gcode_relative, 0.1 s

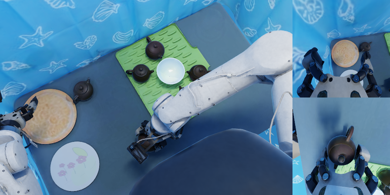R 271 -31 53, -9 37 -92, 97 23 -1, 87. L 560 293 223, 76 -12 -64, -15 -99 0, 120. Camera 193 21 1029, 23 -13 -97, -49 -87 0

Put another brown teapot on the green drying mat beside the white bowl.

T1 G91 G1 X1.1 Y-0.5 Z1.5 A0.1 B-0.1 C-0.3 S56.6
